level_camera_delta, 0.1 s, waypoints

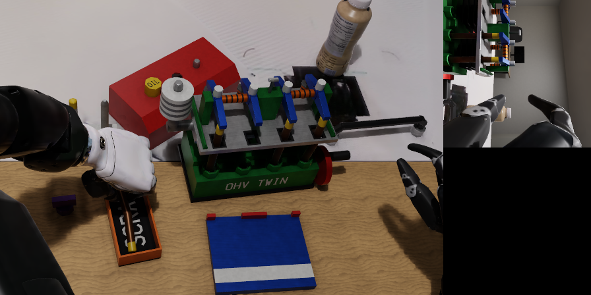R 340 553 447, -63 0 78, 0 -100 0, 26, tips -1 92 171, -1 139 178, -14 100 120, -32 100 119, -50 103 119. L -31 724 446, -10 99 3, 95 8 30, 11, tips -1 105 161, -4 136 172, 7 102 116, 26 106 115, 44 111 111. Camera 759, 13 78 61, 99 -16 0

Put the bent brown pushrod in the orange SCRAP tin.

R500500500499501500499t500501500i500499500 L502506503501501500509t500500500i500500500
